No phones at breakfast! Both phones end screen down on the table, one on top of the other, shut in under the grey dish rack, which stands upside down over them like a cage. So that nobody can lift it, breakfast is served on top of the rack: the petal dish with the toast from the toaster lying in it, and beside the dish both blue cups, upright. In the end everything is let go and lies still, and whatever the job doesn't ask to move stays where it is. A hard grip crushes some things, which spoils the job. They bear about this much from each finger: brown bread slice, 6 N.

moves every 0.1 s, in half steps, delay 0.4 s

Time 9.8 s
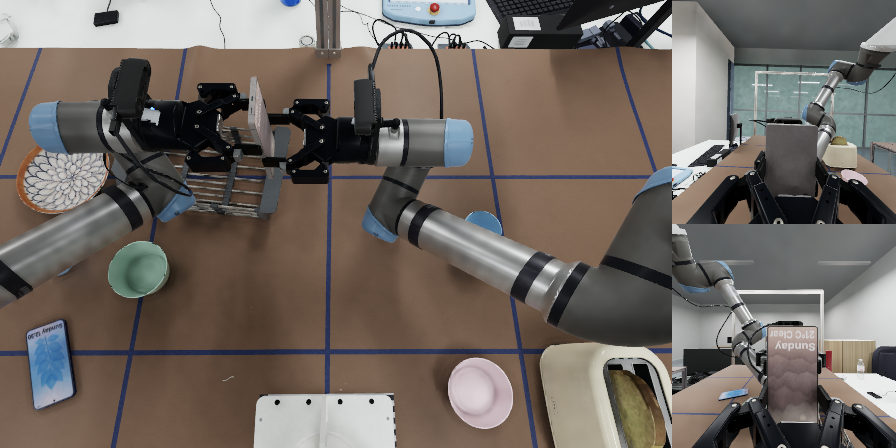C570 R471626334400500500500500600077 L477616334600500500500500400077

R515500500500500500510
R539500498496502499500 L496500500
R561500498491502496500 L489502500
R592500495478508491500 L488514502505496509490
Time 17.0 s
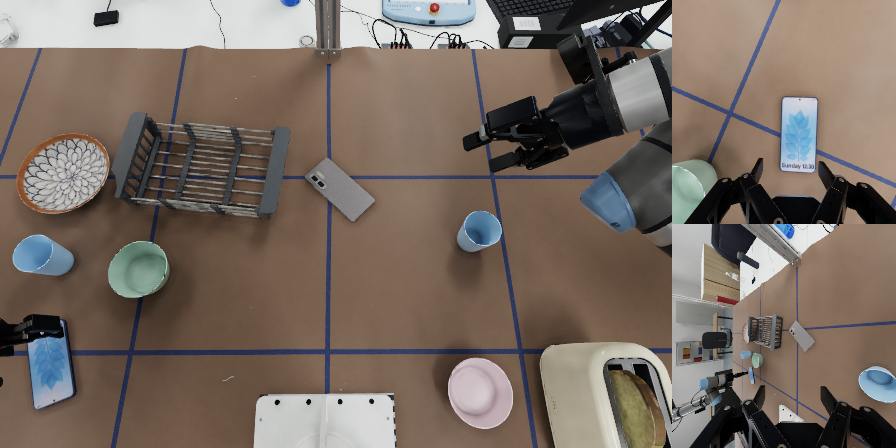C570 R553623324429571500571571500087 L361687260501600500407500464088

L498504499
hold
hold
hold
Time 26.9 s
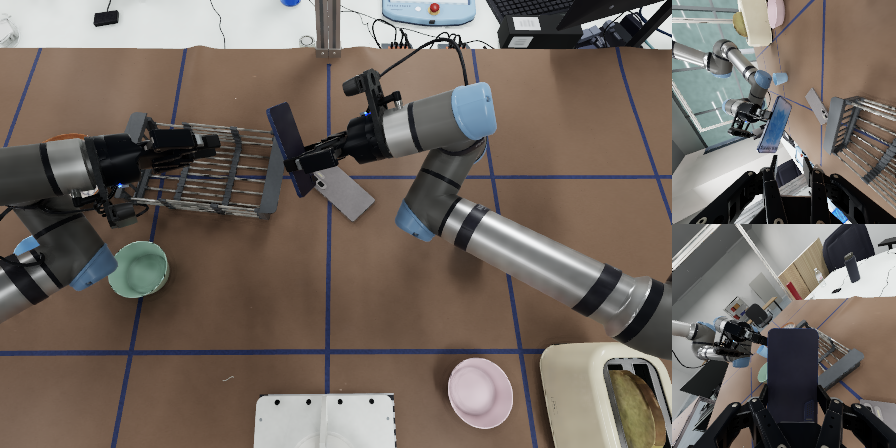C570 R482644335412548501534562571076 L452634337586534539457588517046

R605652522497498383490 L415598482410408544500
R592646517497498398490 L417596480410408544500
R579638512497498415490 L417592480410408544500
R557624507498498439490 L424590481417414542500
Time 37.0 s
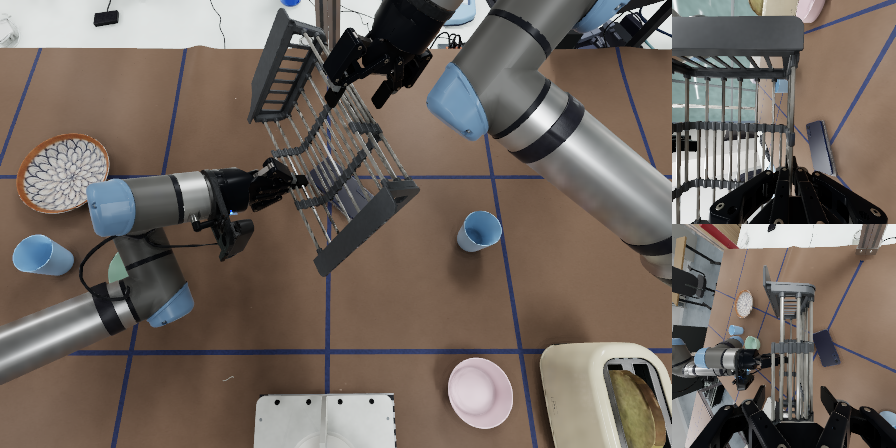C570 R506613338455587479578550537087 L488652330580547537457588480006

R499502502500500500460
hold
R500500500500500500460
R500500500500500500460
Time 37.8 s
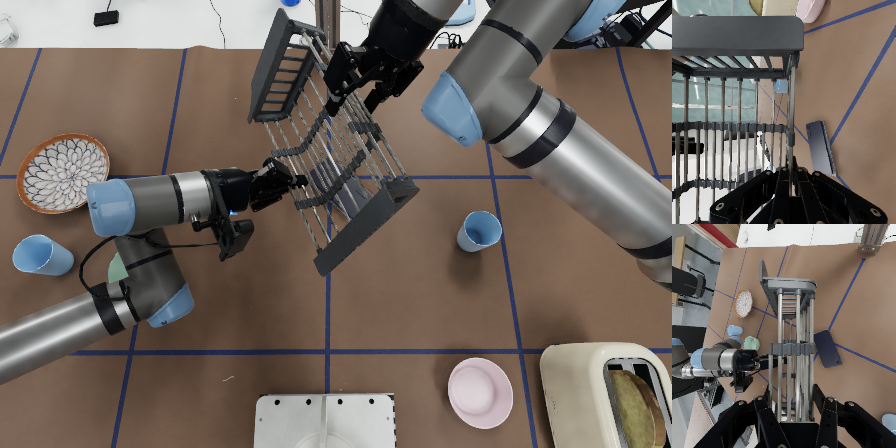C570 R505615338455587479578550537066 L488652330580547537457588480006

L488492493500500500540
L469482486500500500533
L450472478500500500518
R504506506504498495490 L420468473499492502500
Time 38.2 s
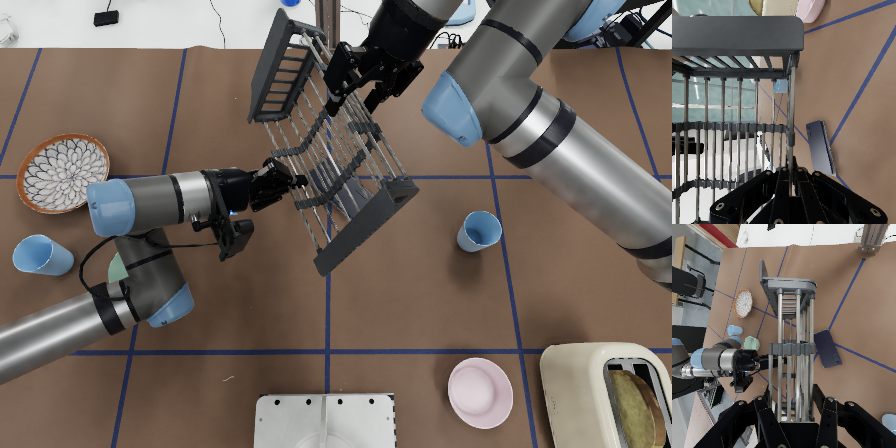C570 R505615338455587479578550537066 L488652330580547537457588480009

R510514513506496490490 L398464471497484501500
R520532531519488473490 L369476478493464502484
R529548546528482462490 L348488488488448502484
R545572571542472441490 L330514502484424502484
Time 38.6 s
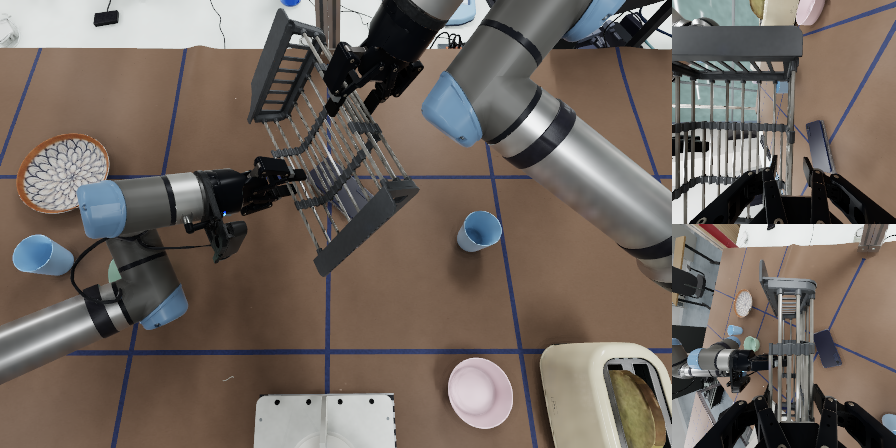C570 R505615338455587479579550537066 L485650328580547537457588480046

R559592590553464424490 L314532513480406501490
R566606599560460412490 L304548524478390502491
R567614602566458403490 L294558531476382501500
R548612579567462402490 L289564533476376501500
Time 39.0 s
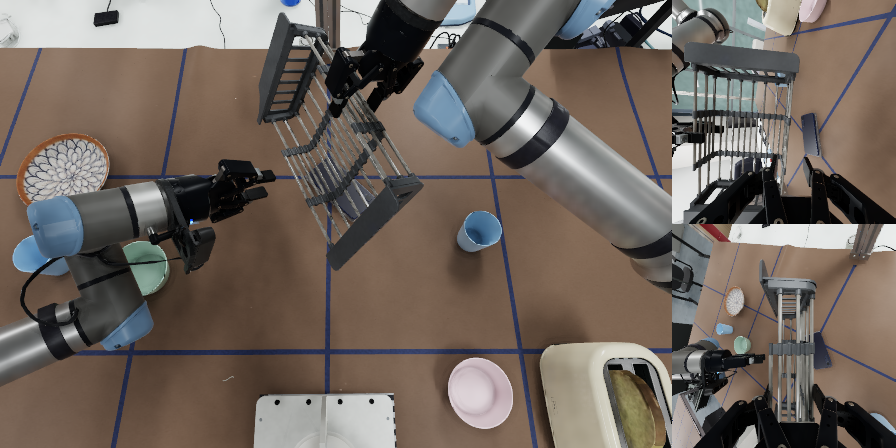C570 R507619341464592483581540542066 L471647326575548546460587473042

R527610556568466404490 L287566532476374501500
R490604513568476409490 L287566532476372501500
R461600480568482415490 L286566530476372501500
R435596451569490422490 L286566530475372503500
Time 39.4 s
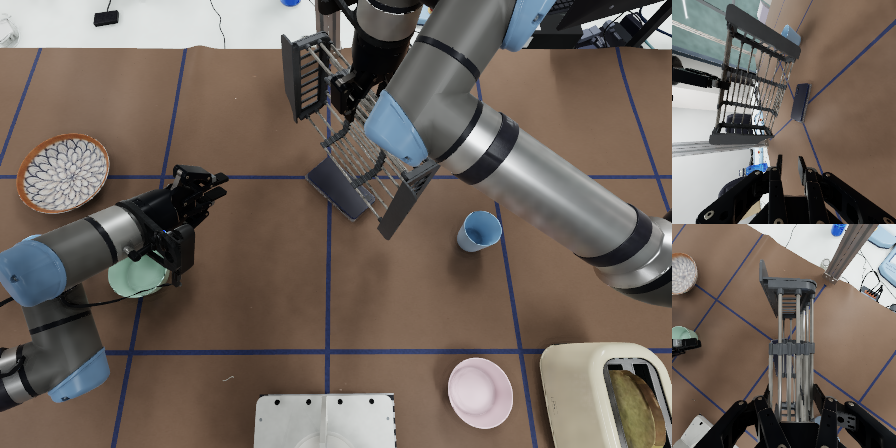C570 R514630351493600500582506557066 L451652328554554565473584453030

R421594432567492428490 L284566529475370503500
R417594427564494435490 L284564531477370504500
R417594427563496439490 L287564528477370504500
R424594431559496444490 L298564528478378502500
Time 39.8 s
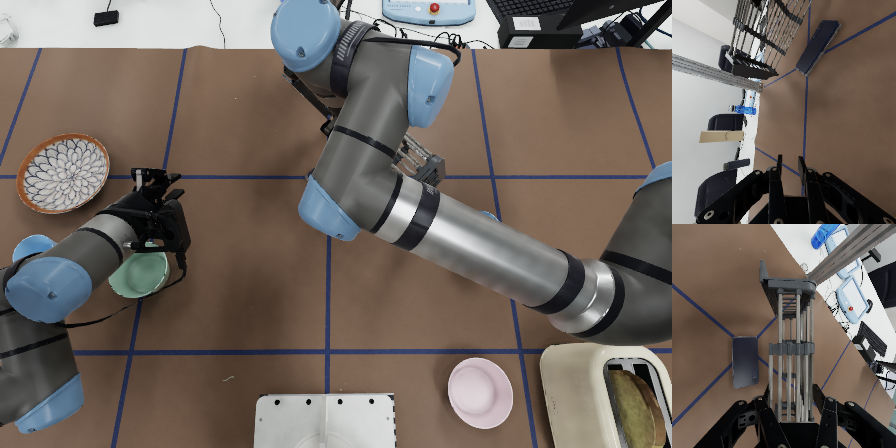C570 R516646356534588532564453561066 L423661333509564577507576436030

R429592435555496447490 L307566527480388503500
R438584444549496453490 L336560524482408502500
R446576451543496457490 L363556521486424503500
R459558462532496468490 L401546517490448503500
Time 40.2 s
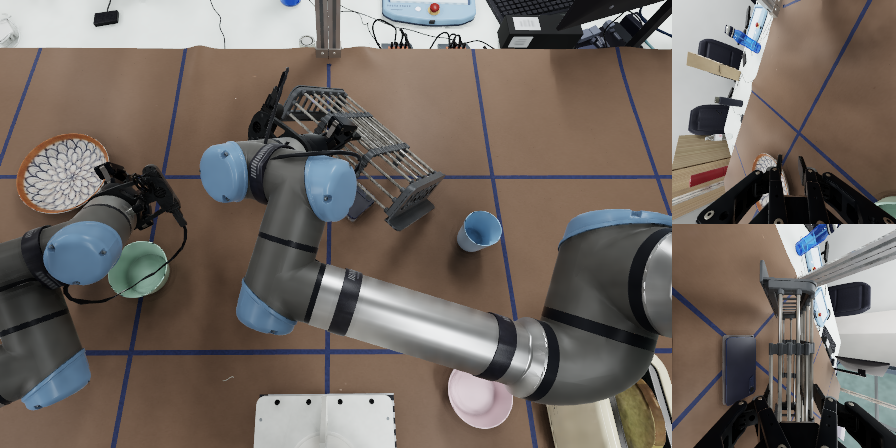C570 R507658348556563553545423544066 L398670337470571564540570441030

R468544472525498475490 L430536513493466502500
R479526483517498485490 L458524509496480500500
R487514490510500491490 L474514505498490499500
R491506494506500496490 L487508501
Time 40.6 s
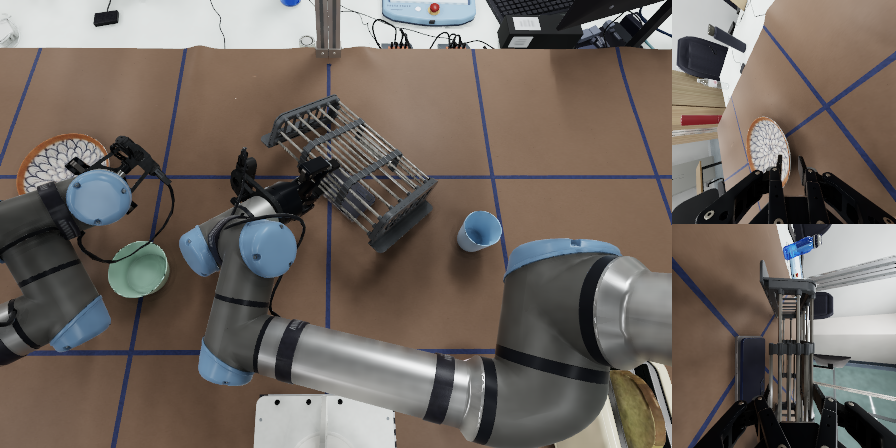C570 R500669341566538565527407527066 L377677341448575541561566456030

R494500498 L493504502
R496498499 L496502500
L496502499
hold
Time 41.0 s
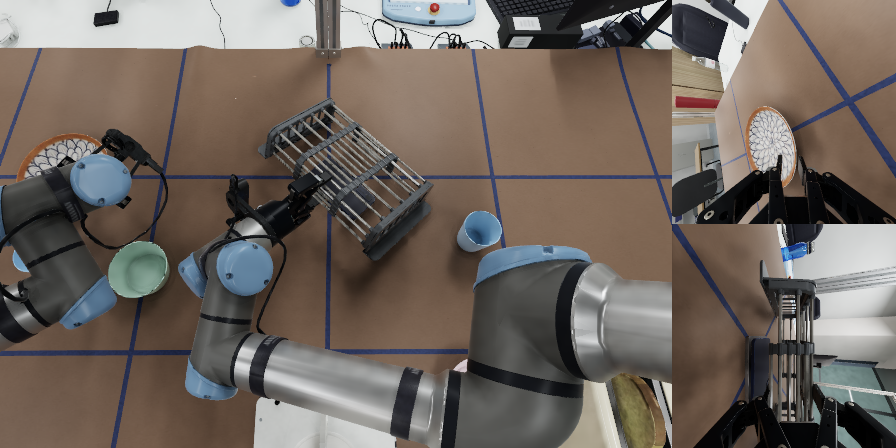C570 R497674338568527568519404519066 L371681342444575534565566462030

hold
R499498502500500500522
R500498500500500500522
R502502501497500503522
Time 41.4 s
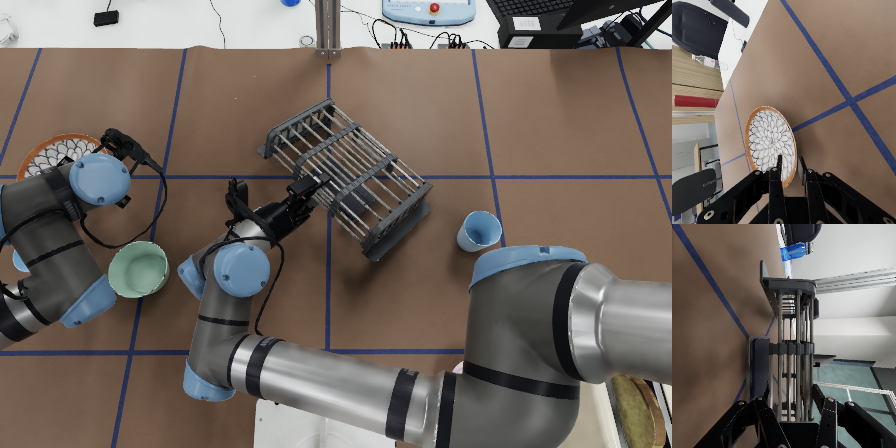C570 R497674338569526568519403518066 L371681342444576533565565462030

R501506503493500506522
R503514503486500514516
R509524506479500522500
R510534506469500529500
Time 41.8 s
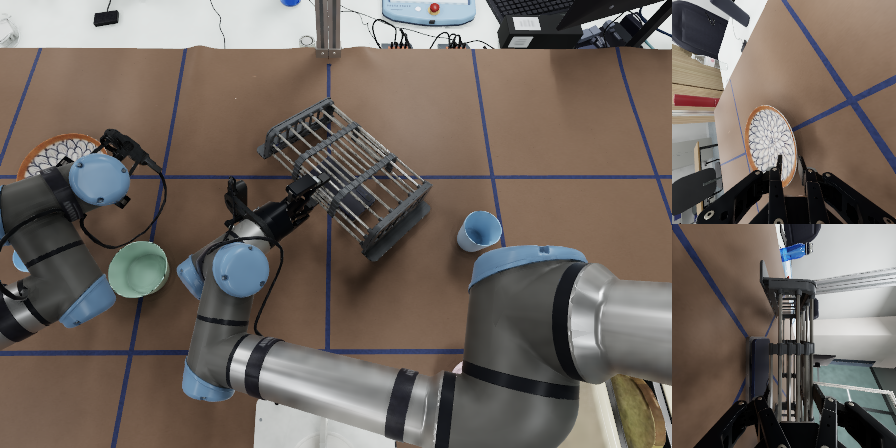C570 R497674338569526568519403518068 L370681342444576533565565462030

R509542506465500535500
R504548501465500534500
R497550497469500531500
R489548489478500524500
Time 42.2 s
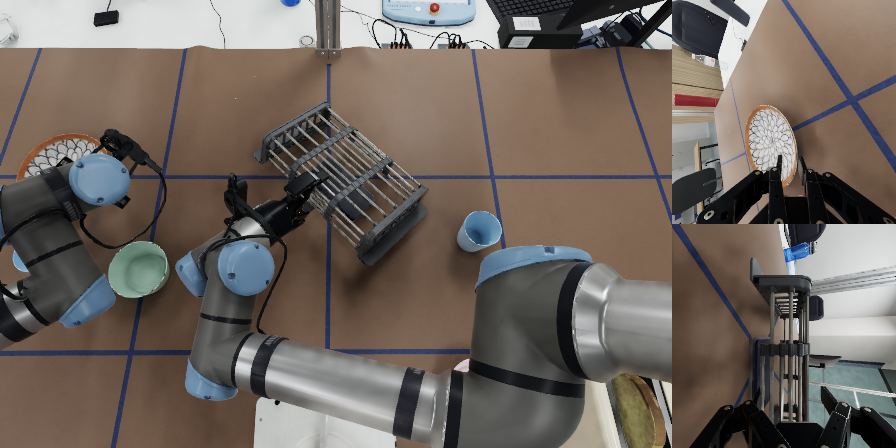C570 R497675338567533567523405523087 L370681342443576533565565462030

R485546483485500516500
R481540477493500508500
R478534474497500501500
R472522467
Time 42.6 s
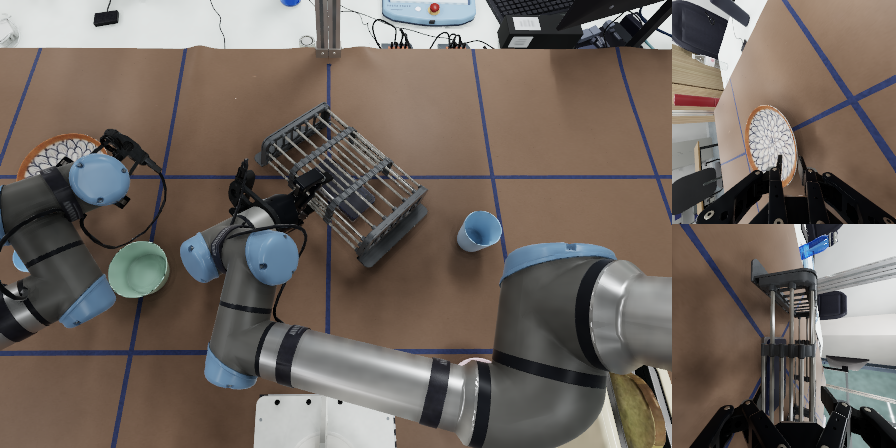C570 R497680338562550561536414535087 L370681342443576533565565462030

R465508465
R458484460499500504500
R454466454496500505500
R453438451489500511500
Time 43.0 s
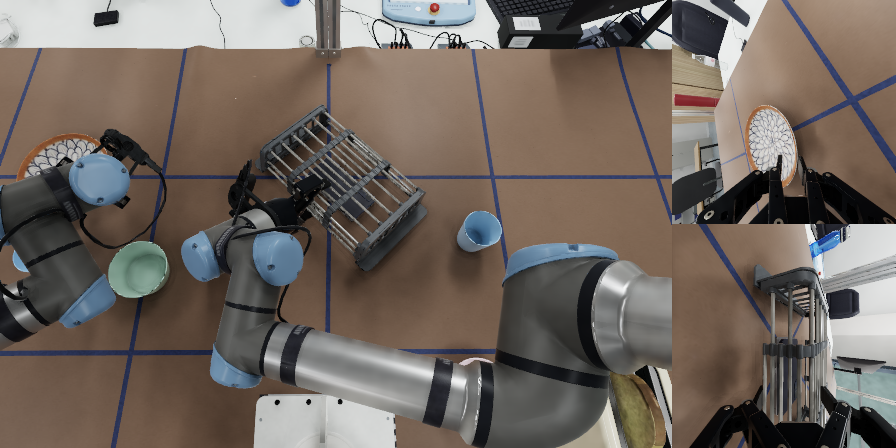C570 R495685336559555558539417539087 L370681342443576533565565462030

R451412449485500516500
R466386456479500520500
R482366463476500523500
R521352478472502523500
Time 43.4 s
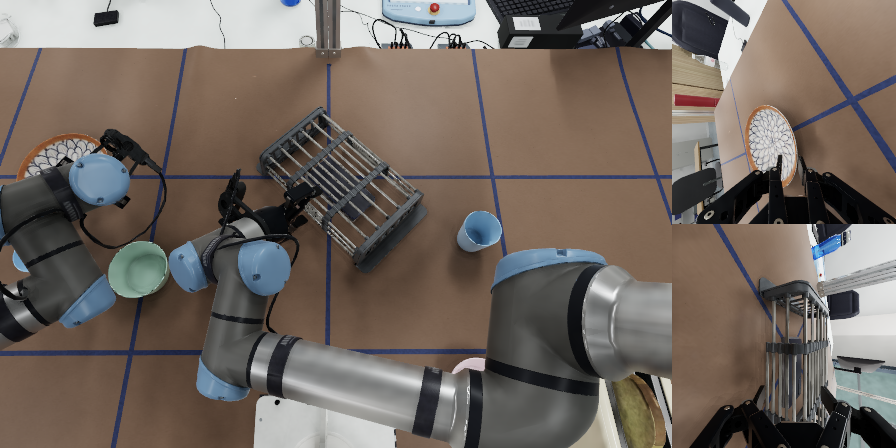C570 R490684332559556558540417540087 L370681342443576533565566462030

R552338495470502522500
R592338506468502522500
R621342515469502520500
R654364520467502519500
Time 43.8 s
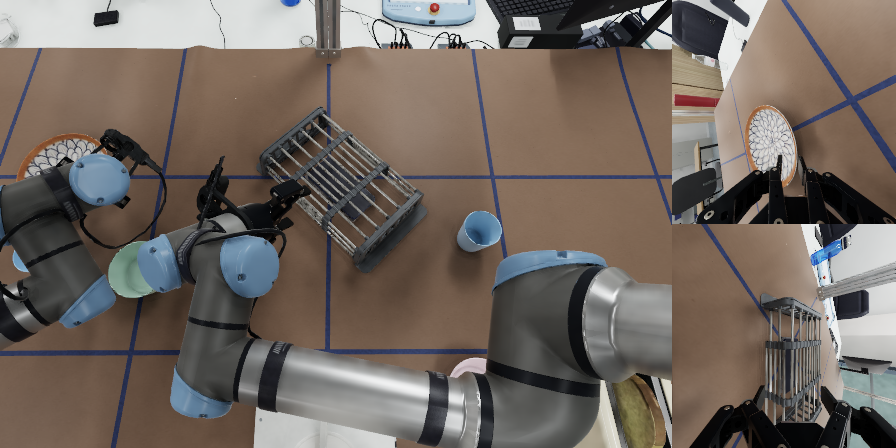C570 R485671326554565554546424546087 L370681342443576533565565462030

R674384521464500520500
R695416519463498522500
R710444514460496525500
R720466505459492529500
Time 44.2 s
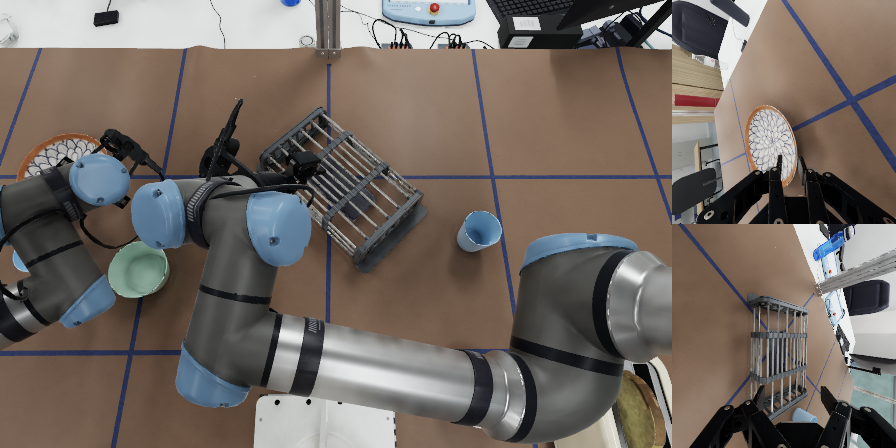C570 R493651327549576544553435554087 L370681342444576533565565462030

R728482495458490531500
R726494482458486535500
R724504472459482538500
R709528460464480537500
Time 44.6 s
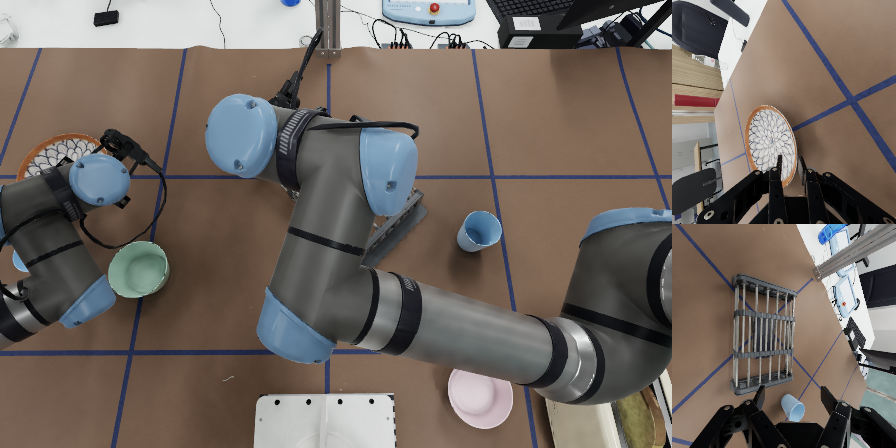C570 R516640329541585532558448563087 L370681342444576533565565462030

R696548450466478538500
R671586443471478536500
R653616440475478535500
R627640440479480531500
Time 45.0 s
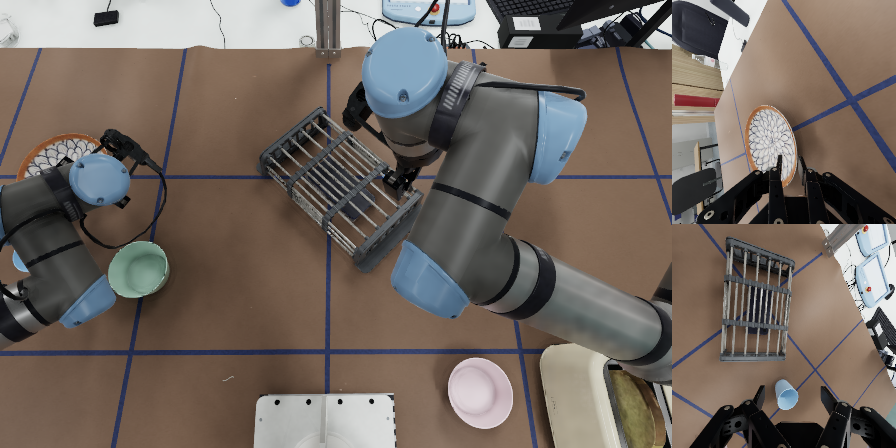C570 R543639328528594517560469574087 L370681342444576533565565462030

R606656443483482526500
R584648451487486521500
R565638459490488515500
R544608470493492512500
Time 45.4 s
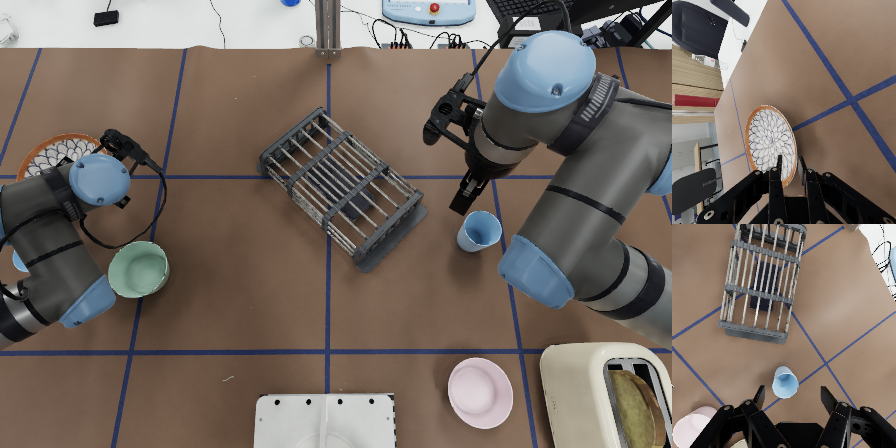C570 R564649322512599507556488582087 L370681342444576533565565462030

R530580479495494507500
R518552488496498505500
R510530491
R507518494
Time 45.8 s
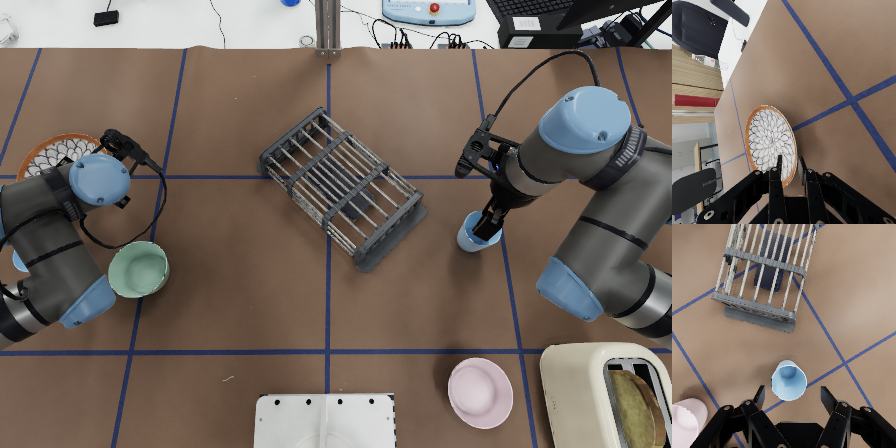C570 R575666317503600502552497586087 L370681342444576533565565462030

R504510495
R503506497
R501504496
hold
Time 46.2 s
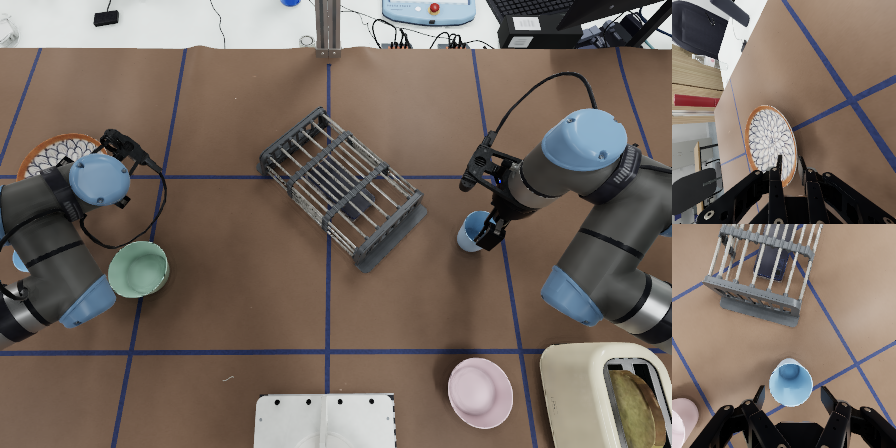C570 R577674315500600500550500586087 L370681342444576533565565462030

hold
hold
hold
hold
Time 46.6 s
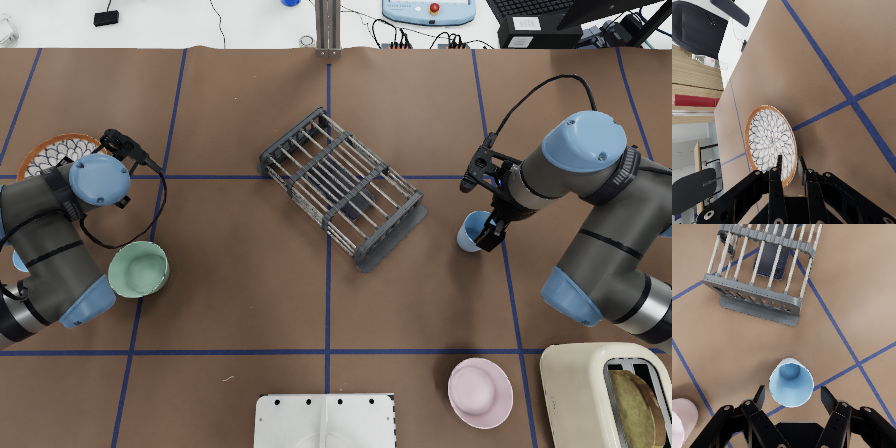C570 R577674315500600500551500586087 L370681342444576533565565462030

hold
R499502502
R499506502
R499516502
R499526502
R499534502
R499542502
R499542502
R499540502
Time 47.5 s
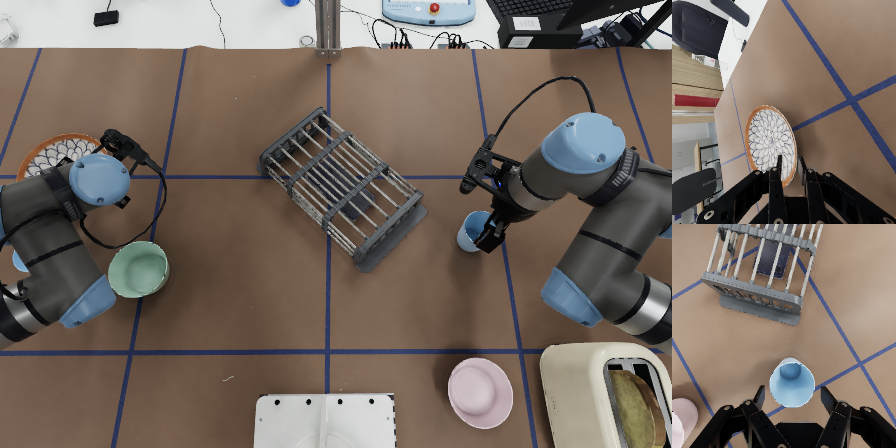C570 R577675314500600499551501586087 L370681342444576533565565462030

R499532502
R499524502
R499516502
R499510502
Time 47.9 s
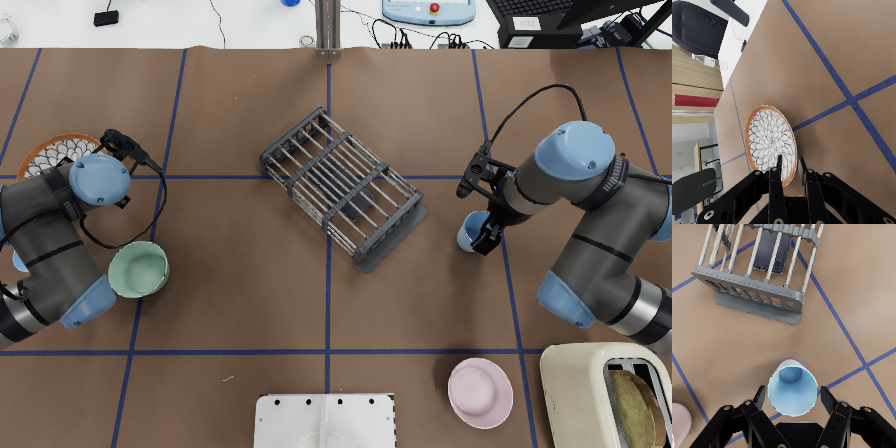C570 R577679314500600499551501586087 L370681342444576533565565462030

R499506502502500501481
R499502502502500501481
R499500502500500500481
hold
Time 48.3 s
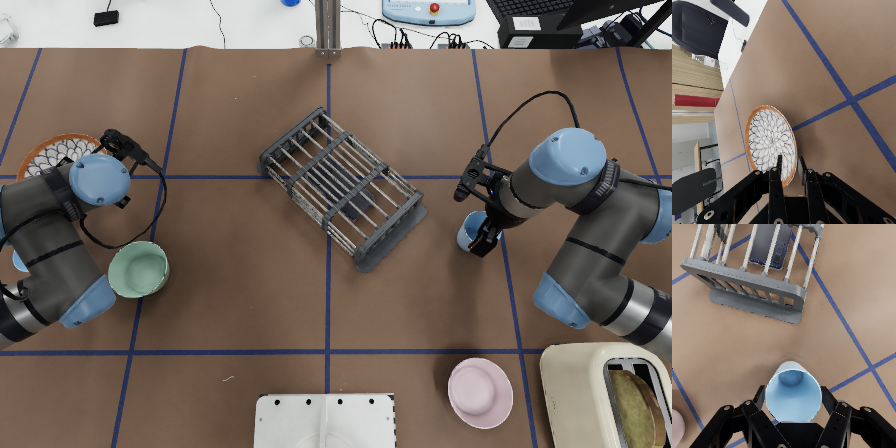C570 R577683314500600499551501586087 L370681342444576533565565462030

R500492500501500498491
R502484501501500498491
R497462501501500498491
R492442503
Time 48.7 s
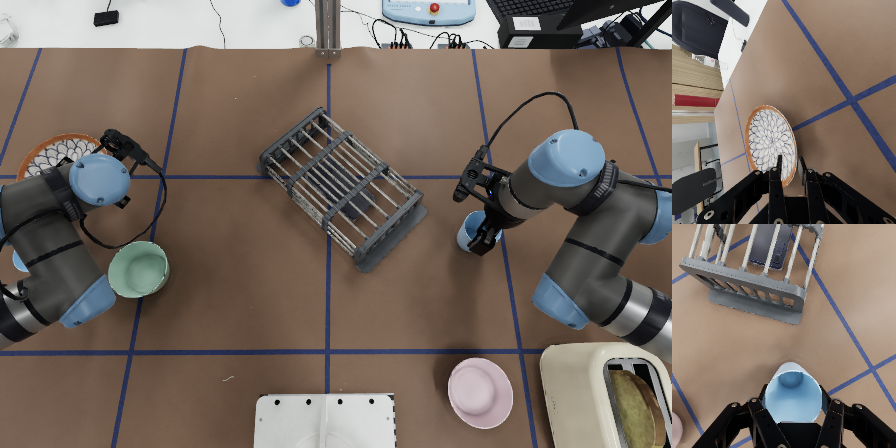C570 R577684314499600500551500586077 L370681342444576533565565462030

R470416516
R447398524
R413388541
R382382555
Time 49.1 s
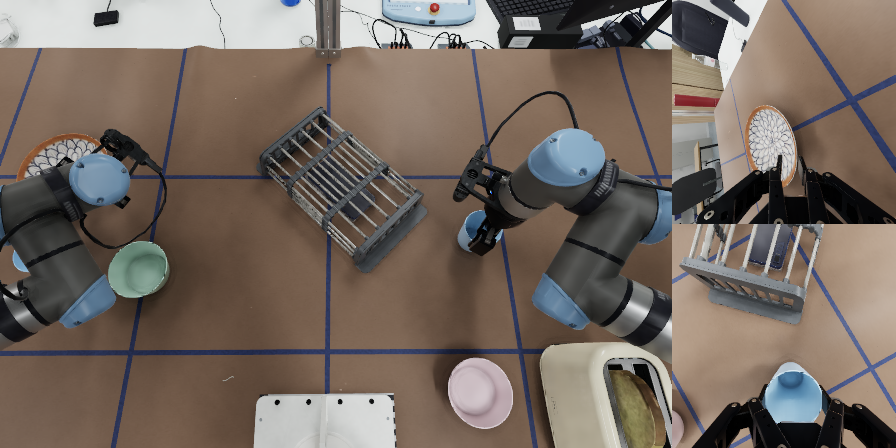C570 R577682314500600500551500586077 L370681342444576533565565462030

R353382569
R332382578
R323388583
R321394584
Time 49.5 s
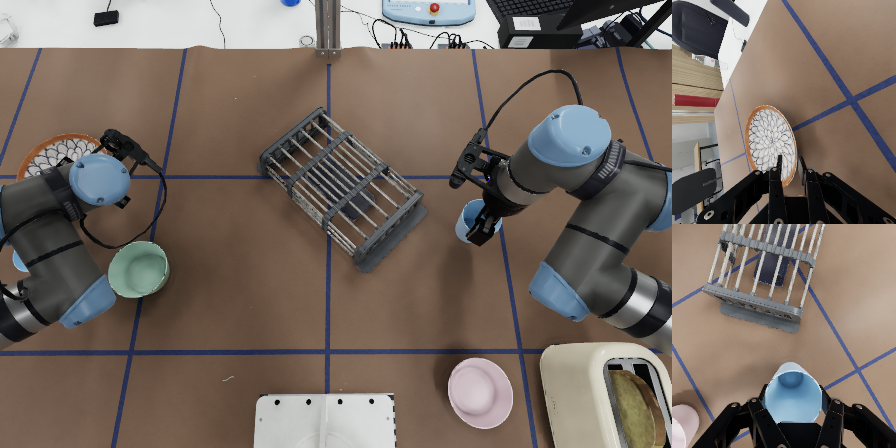C570 R572672317501600500551500586077 L370681342444576533565565462030

R336418577
R354440570
R389480553
R416512538
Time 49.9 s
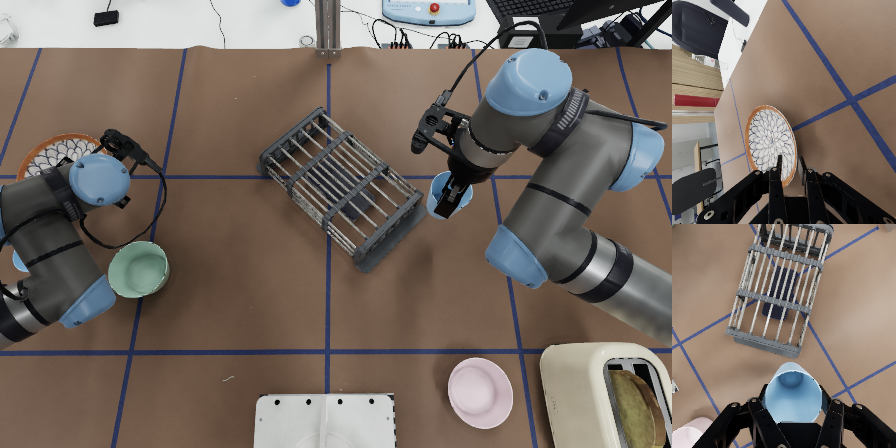C570 R553659326500600500551500586077 L370681342444576533565565462030

R447542524
R467562513
R483562506
R490558503
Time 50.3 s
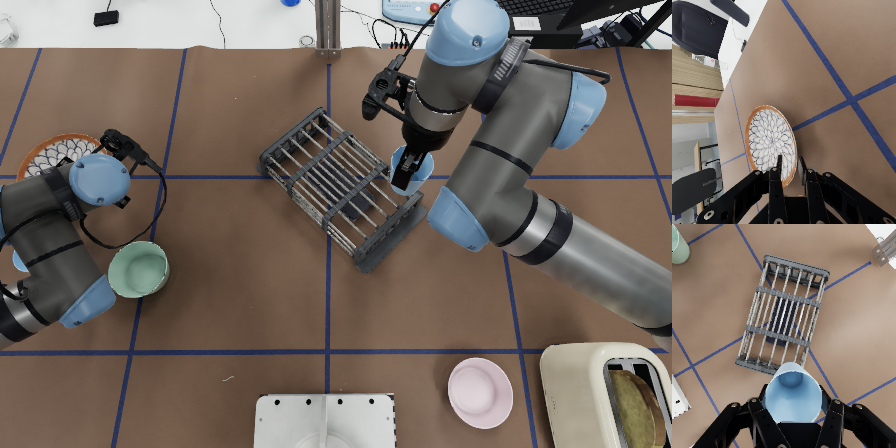C570 R535652335500600500551500586077 L370681342444576533565565462030

R496542500
R500532500
R500520500
R503510499
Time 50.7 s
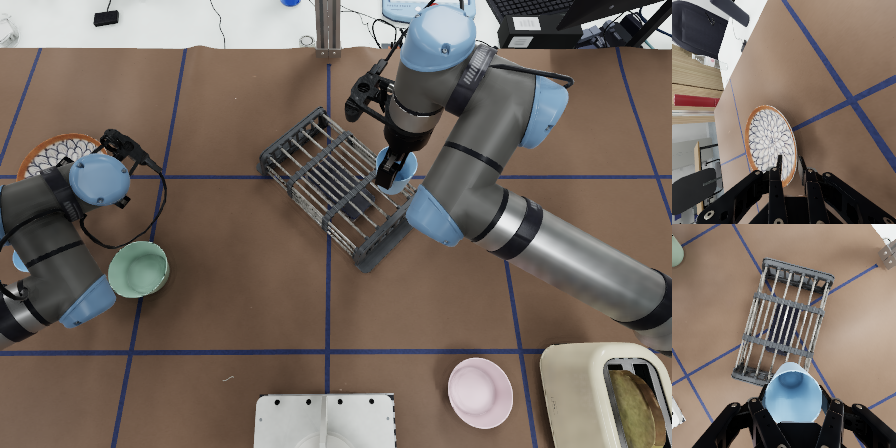C570 R530658337500600500551500586077 L370681342444576533565565462030

R503506499
R503502499
hold
hold
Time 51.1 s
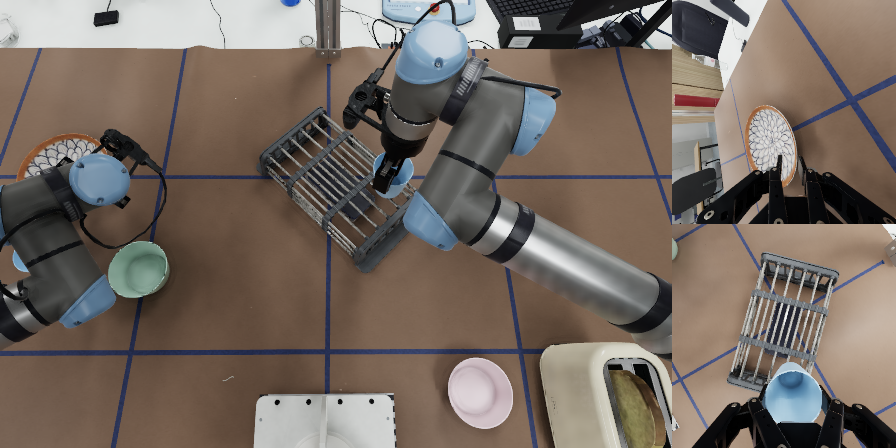C570 R529662337500600500551500586077 L370681342444576533565565462030

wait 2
R498498499499500502514 L501504498
R498498499499500502510 L500508496
R498490499499500502510 L498516493
R499484502500498500510 L497526490
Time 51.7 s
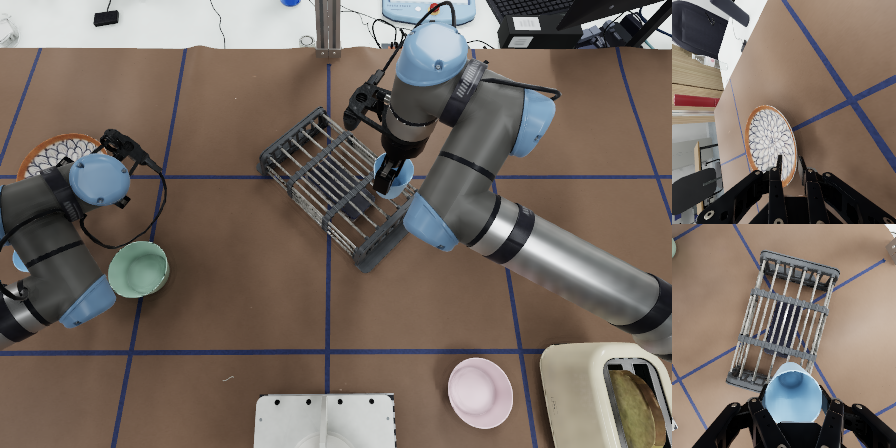C570 R530663337500600500551500586077 L370681342444576533565565462030

R502466501 L492534493
R505450498500500500500 L487540495
R516432481497506497460 L480542501
R531422465491510494460 L476544508
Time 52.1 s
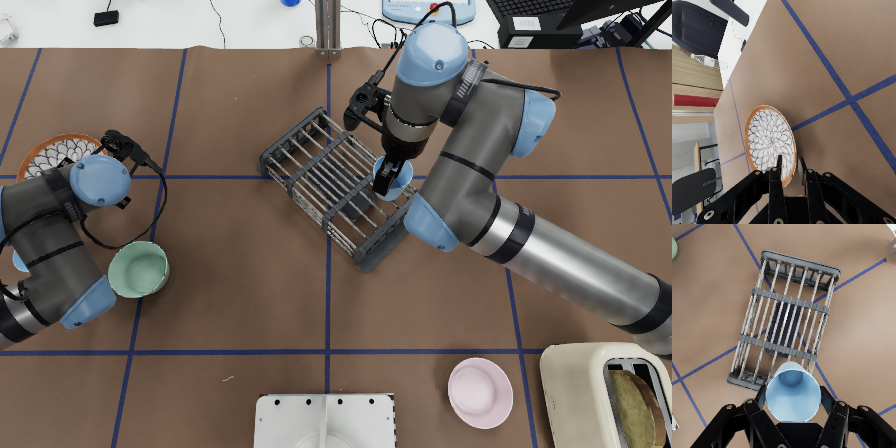C570 R529662337500600500551500586085 L370682342444576533565565462030

R558424435484520492460 L475540509
R581428409479526487490 L476536512
R608442379472536483465 L481528510
R627452357469542481480 L484520507
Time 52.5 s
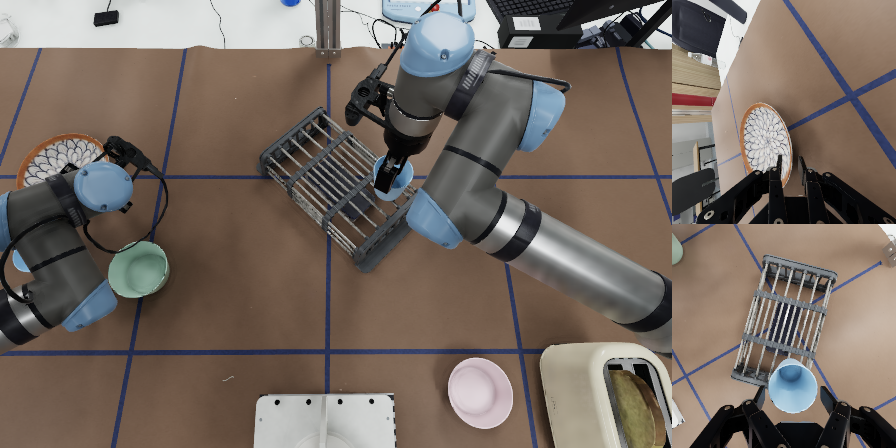C570 R531658336500600499551501586087 L369686341444576533565565462030

R642460341466546478489 L489512506
R650464331464548477489 L491508505
R654466326462550476500 L494504504500500500470
R655468325460550476500 L497502503500500500470
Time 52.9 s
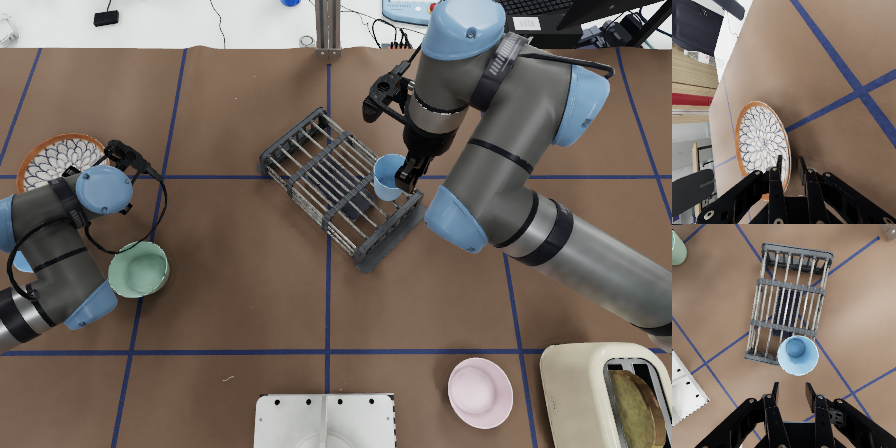C570 R539649326505599491559505580047 L367691342444576533565565462030

R654468322460552476500 L499500502500500500470
R654468322460552476500
R654468322460552476500 L500498500500500500478
R654468322460552476500 L500500500500500500493
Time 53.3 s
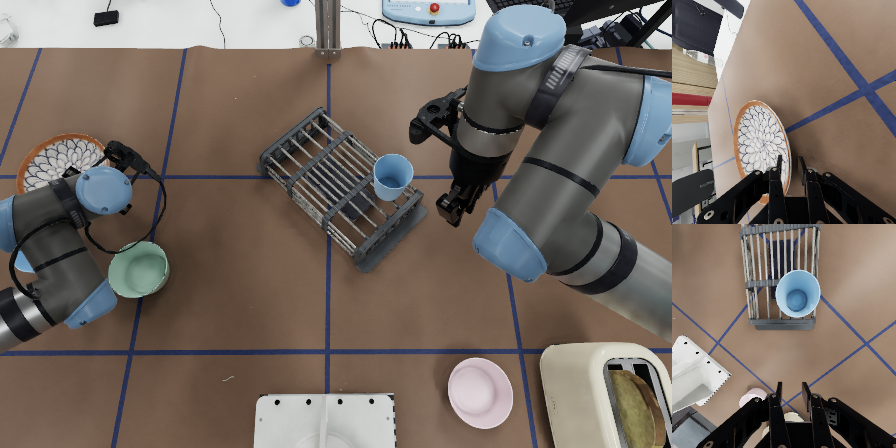C570 R557645306510596474574510566036 L365692343443576533565565462030

R654468322460552476500 L500492500500500500495
R654468322460550476500 L500484500500500500495
R651468325462550476500 L504466500500502500495
R647468328462550476500 L508448501
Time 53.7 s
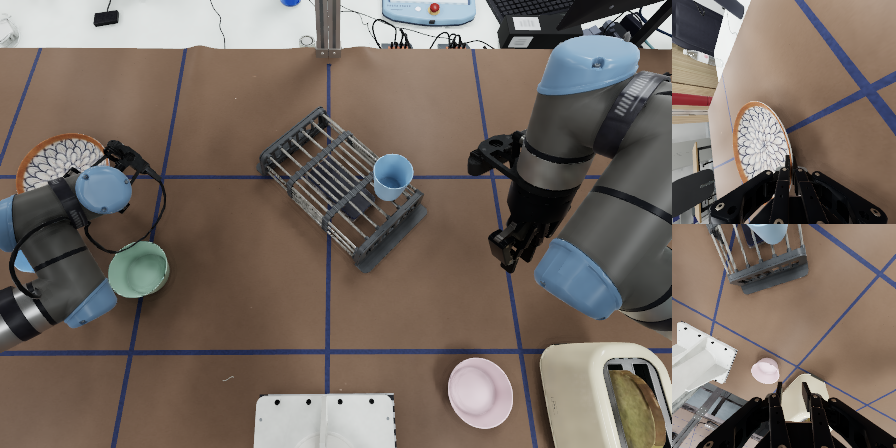C570 R575641284512589456588511547036 L365692343443575533565566462006

R632470345466544478500 L527432502500514500495
R616474363469540481500 L544422502500524500495
R589478393477530487500 L578422505500544500495
R568484419483524489500 L605426507502560501495
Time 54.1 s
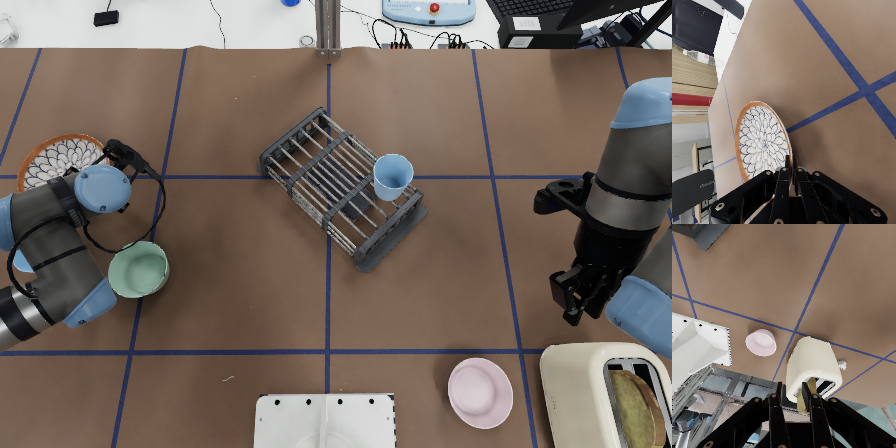C570 R594638263510579439596508526036 L366690343444576533565565462006

R544488448490516494500 L639438507502576501495
R527492470493510495500 L663448506502588501495
R514496486496504499500 L678454506502596501495
R507498494 L687456505502600501495
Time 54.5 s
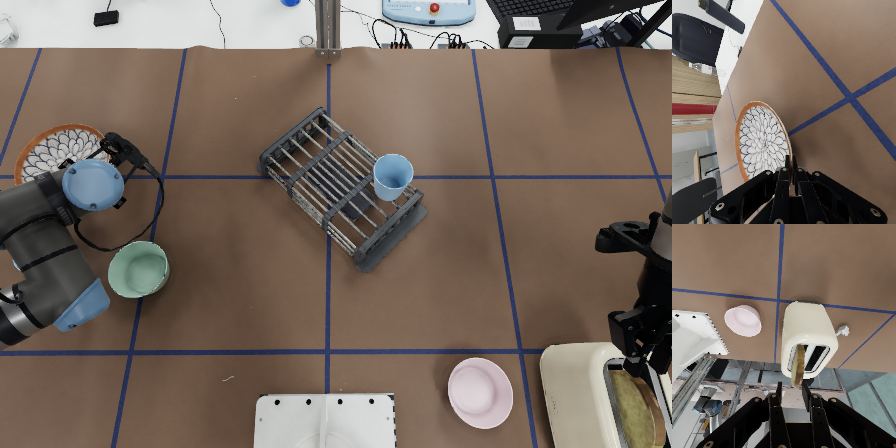C570 R608635246504570428600502508036 L371682343447576538562565456006

L691458506502602501495
L694458505502604501495
L694458505502604501495
L696458504502604501495
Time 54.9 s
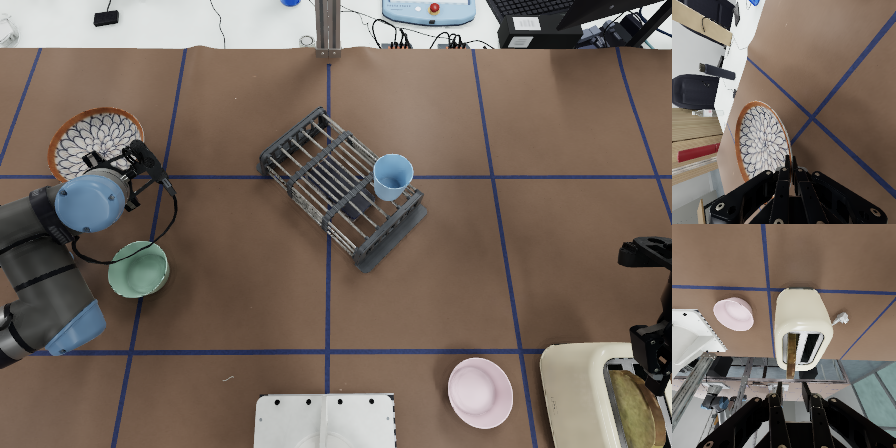C570 R613634241502567426600500503036 L389676344463576554543565437006

L694462503502604501495
L695462501503604499495
L695462501503604499495
L692458503503604499495
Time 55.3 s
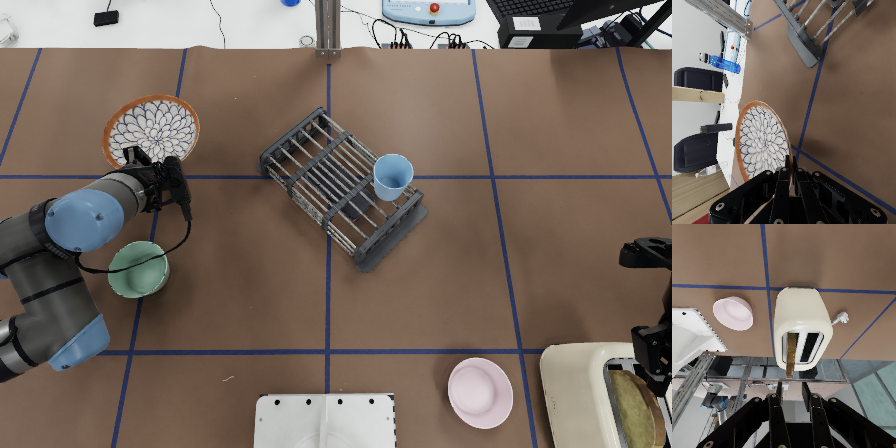C570 R613634241502567426600501503036 L412671345489576564513565425006

L692458503503604499495
L692458503503604499495
L682464503503598499495
L673472503503594499495
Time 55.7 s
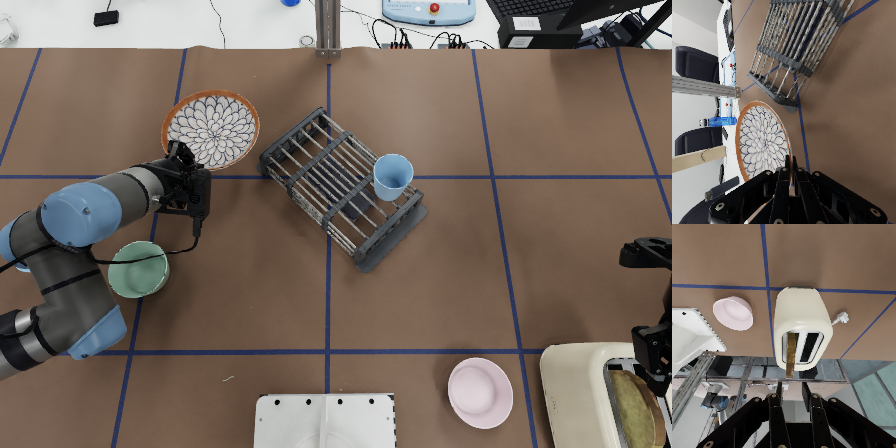C570 R613634241502567426600501503036 L435667345517576563480565426006

L646492501503580499495
L622510501503568499495
L587530502501548498495
L558544501500532500495
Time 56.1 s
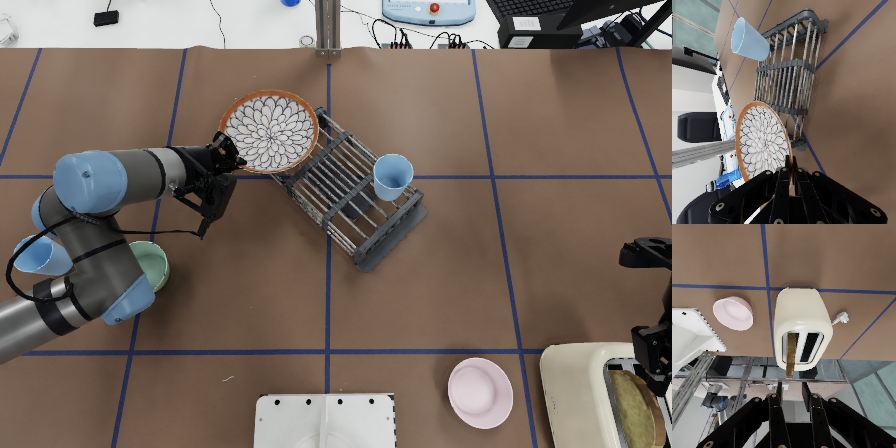C570 R613634241502567426600501503036 L458663346542576550452565441006

L533548502500518500495
L519546501500510500495
L511536500
L508528497
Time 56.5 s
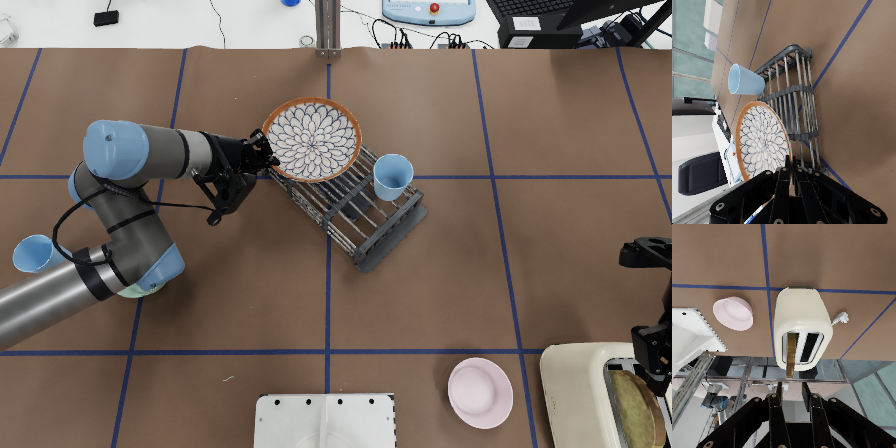C570 R613634241502567426600501503036 L473664346555576536437565458006

L505516498
L505508498
L505504498
L505502498
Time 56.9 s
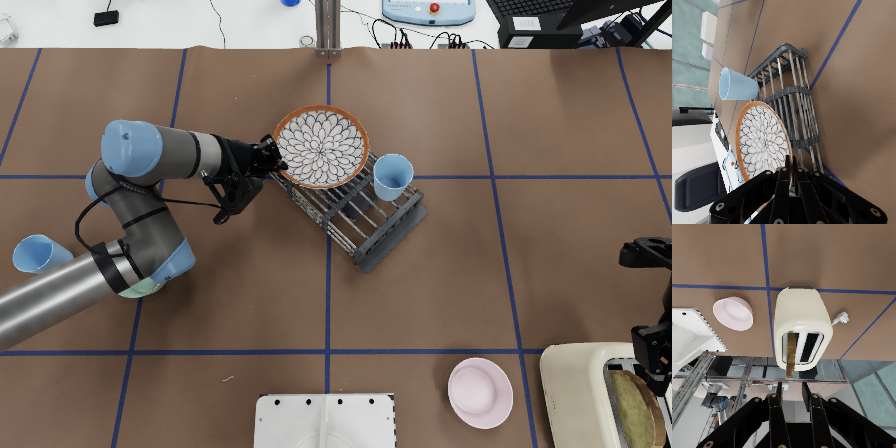C570 R613634241502567426600501503036 L476669346556576532434565462006

L503500497
hold
hold
hold
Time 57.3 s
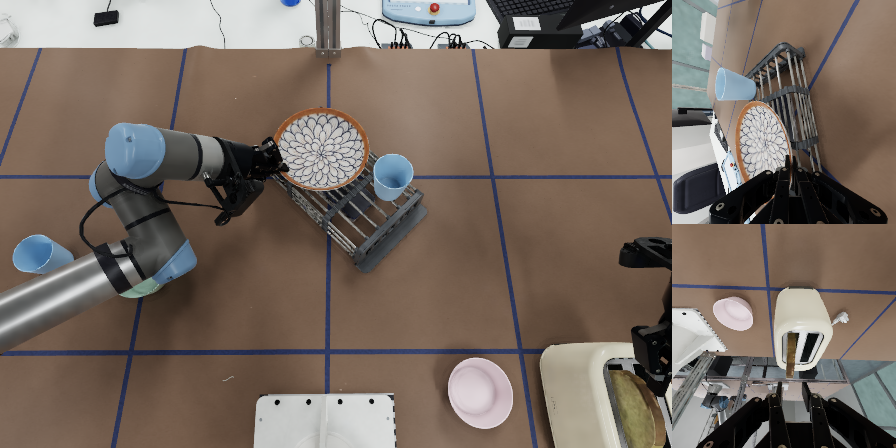C570 R613634241502567426600501503036 L476671346557576532434565462006

hold
R500506500 L500498500500500500522
R500512500 L499498502500500500522
R500526500500502500500 L496496499500500500522
R499538497 L493492497500500500522
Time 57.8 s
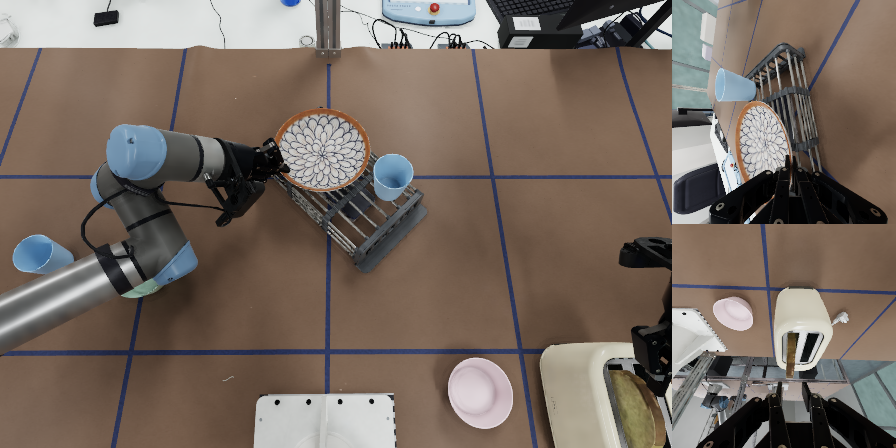C570 R613634241502567426600501503036 L476671346557576532434565462006

R497548490 L481482493500500500517
R498554482500504500500 L470472488
R498556471 L446462479497496503500
R499554463 L426456471496492505500
